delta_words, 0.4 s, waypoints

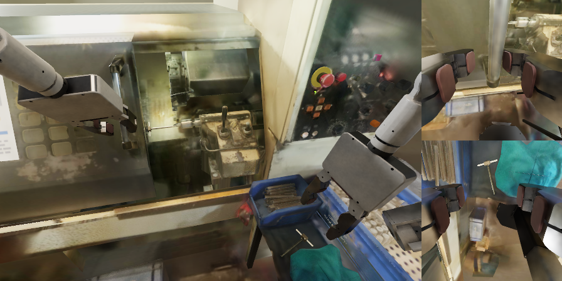R 338 560 352, -11 99 5, 29 8 -95, 101. L -292 365 543, -1 76 64, 99 -7 10, 58. Base. Camera 797, 0 60 80, 100 0 0

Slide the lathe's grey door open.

R right 0 L left 24 near 5 tipnear 1 ccw 1 tipleft 1 B500500500
